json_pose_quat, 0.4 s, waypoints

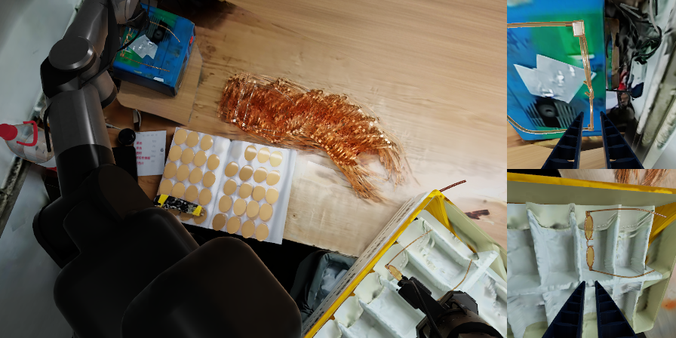R 362 -320 330, 24 0 -97, 96 15 23, 12. L 294 734 162, 2 28 -96, -52 82 23, 21. Camera 146 0 1135, 14 17 -97, 77 -64 0
{"right": {"position": [0.362, -0.320, 0.330], "rotation": [0.088, 0.649, 0.752, 0.079], "gripper": 0.012}, "left": {"position": [0.294, 0.734, 0.162], "rotation": [0.048, -0.267, 0.953, 0.136], "gripper": 0.021}}

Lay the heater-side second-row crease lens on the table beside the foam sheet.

{"right": {"rotation": [0.088, 0.649, 0.752, 0.080], "gripper": 0.013}, "left": {"position": [0.293, 0.727, 0.180], "rotation": [0.046, -0.265, 0.953, 0.136], "gripper": 0.025}}
